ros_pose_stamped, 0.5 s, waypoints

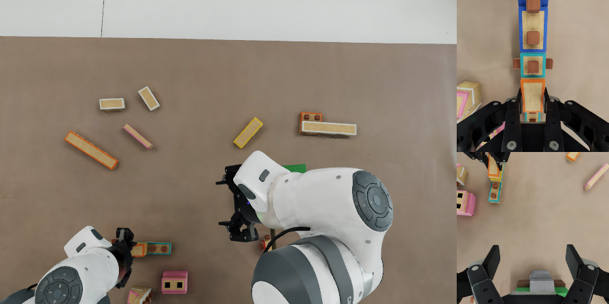R 437 2 231, -4 52 -85, 100 7 0, 80. L 308 238 53, 1 -1 -100, 100 -3 1, 32. Camera 452 1 864, 15 -2 -99, 0 -100 2
right_pose: {position: {x: 0.4370, y: 0.0020, z: 0.2312}, orientation: {x: -0.656, y: -0.704, z: -0.186, w: 0.199}}
right_gripper: {position: 0.0798}
left_pose: {position: {x: 0.3083, y: 0.2380, z: 0.0529}, orientation: {x: 0.717, y: 0.697, z: -0.001, w: 0.006}}
left_gripper: {position: 0.0317}

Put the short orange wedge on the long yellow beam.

right_gripper: {position: 0.0793}
left_pose: {position: {x: 0.3031, y: 0.2401, z: 0.0370}, orientation: {x: 0.717, y: 0.697, z: -0.009, w: -0.008}}
left_gripper: {position: 0.0002}
